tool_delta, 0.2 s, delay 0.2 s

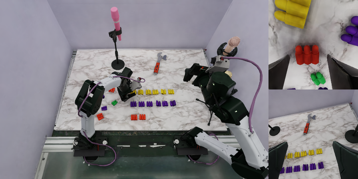R 291 544 420, 3 15 99, 98 18 -6, 87. L -70 929 491, 24 97 9, 35 0 -94, 69. Camera 947, 0 86 51, 100 0 0

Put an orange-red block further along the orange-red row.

R500500500500500500501 L500500500500500500460
